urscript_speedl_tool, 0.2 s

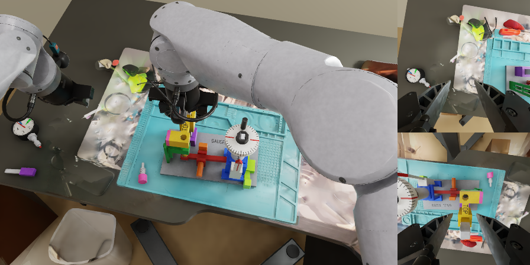R -31 615 371, -1 100 1, -99 -1 12, 46. L -291 624 410, 3 97 25, 100 0 -10, 47. Camera 790, 0 88 48, 100 0 0

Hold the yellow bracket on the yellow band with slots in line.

speedl(in_tool([-0.001, 0.002, 0.084, 0.00, 0.05, 0.04]), a=5) # right
rq_move(144) # right
speedl(in_tool([-0.002, -0.003, 0.000, 0.00, 0.00, 0.00]), a=5) # left
rq_move(109) # left
